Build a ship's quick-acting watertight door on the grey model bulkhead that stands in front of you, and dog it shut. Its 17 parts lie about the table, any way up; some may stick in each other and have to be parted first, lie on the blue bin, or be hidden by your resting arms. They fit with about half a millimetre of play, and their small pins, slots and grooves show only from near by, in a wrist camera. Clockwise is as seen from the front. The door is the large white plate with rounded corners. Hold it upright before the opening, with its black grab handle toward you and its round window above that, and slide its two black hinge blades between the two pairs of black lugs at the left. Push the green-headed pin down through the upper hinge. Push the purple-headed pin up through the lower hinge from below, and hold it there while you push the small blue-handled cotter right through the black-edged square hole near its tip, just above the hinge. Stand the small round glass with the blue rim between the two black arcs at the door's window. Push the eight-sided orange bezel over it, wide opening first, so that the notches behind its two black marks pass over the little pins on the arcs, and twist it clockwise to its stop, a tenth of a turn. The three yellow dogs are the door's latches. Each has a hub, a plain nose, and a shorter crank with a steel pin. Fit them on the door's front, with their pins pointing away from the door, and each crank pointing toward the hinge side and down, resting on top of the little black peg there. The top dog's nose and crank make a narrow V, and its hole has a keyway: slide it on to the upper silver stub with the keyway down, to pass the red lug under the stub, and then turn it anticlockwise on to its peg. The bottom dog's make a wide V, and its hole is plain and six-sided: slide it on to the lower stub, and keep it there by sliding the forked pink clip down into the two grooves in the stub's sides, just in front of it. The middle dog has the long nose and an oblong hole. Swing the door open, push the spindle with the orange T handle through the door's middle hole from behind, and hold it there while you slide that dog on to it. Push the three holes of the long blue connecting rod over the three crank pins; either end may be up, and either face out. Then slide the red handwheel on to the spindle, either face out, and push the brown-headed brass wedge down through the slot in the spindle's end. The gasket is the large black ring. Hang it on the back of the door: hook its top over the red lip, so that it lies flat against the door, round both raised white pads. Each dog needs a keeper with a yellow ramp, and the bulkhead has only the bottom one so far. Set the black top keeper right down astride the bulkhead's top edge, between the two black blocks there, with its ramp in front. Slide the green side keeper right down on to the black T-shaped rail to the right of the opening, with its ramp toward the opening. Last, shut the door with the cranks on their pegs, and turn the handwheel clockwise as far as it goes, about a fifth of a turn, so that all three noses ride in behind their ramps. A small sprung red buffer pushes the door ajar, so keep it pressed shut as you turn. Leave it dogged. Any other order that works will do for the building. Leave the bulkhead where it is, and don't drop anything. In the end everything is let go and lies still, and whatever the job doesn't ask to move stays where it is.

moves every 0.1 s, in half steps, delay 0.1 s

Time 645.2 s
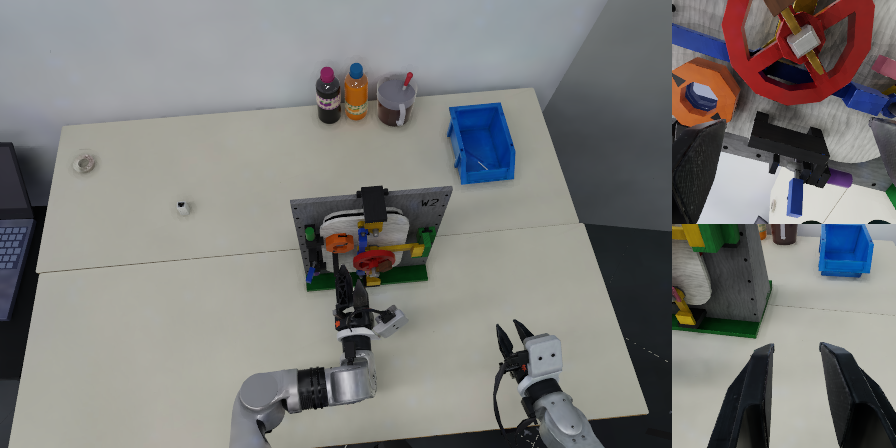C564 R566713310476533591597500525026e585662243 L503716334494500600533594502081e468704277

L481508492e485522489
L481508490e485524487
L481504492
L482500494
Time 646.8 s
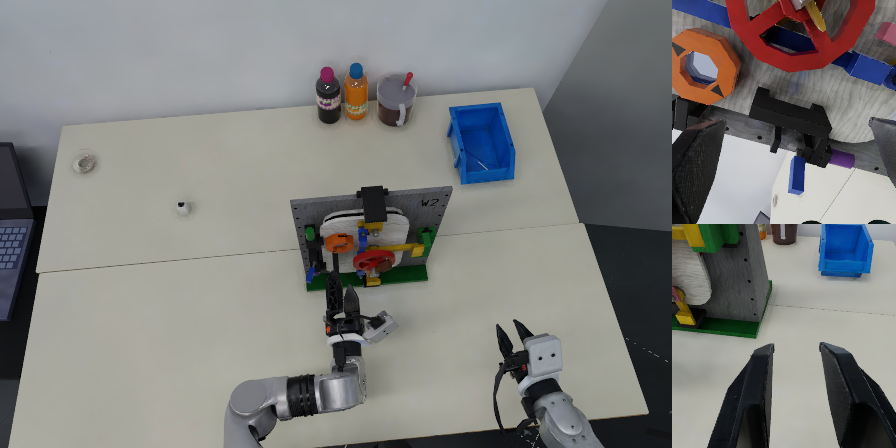C564 R566713310476533591597500525026e585662243 L499718332493500600532595502081e465707275

hold
hold
hold
hold
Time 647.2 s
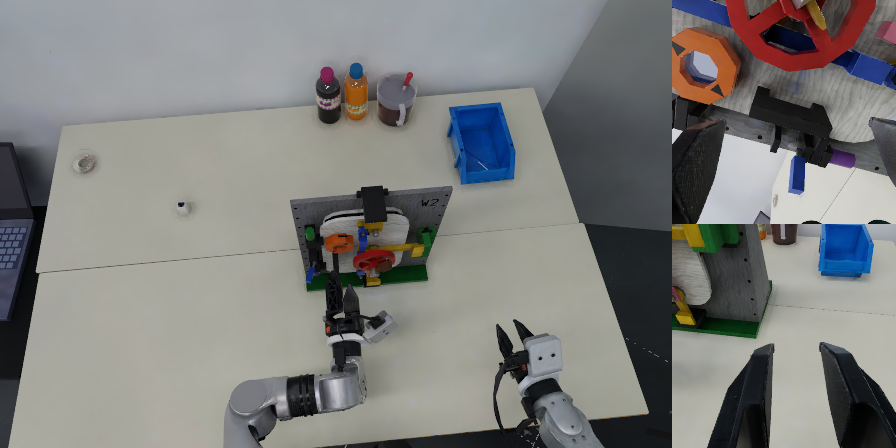C564 R566713310476533591597500525026e585662243 L499718332493500600532595502081e465707275

hold
hold
hold
hold
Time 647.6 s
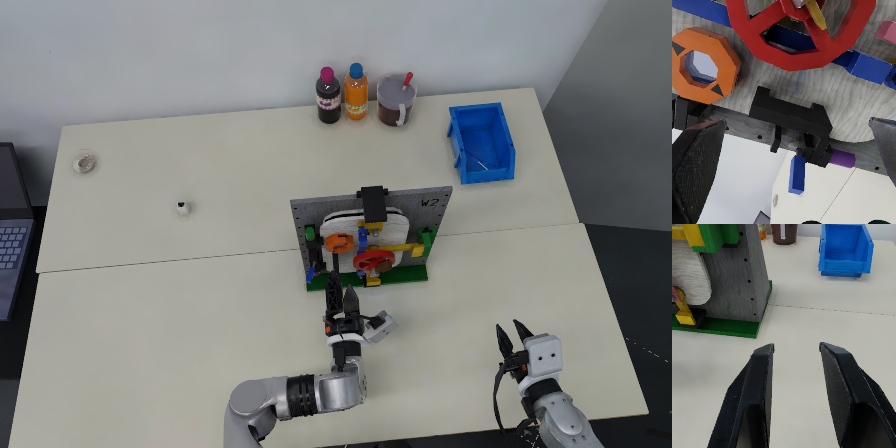C564 R566713310476533591597500525026e585662243 L499718332493500600532595502081e465707275

done
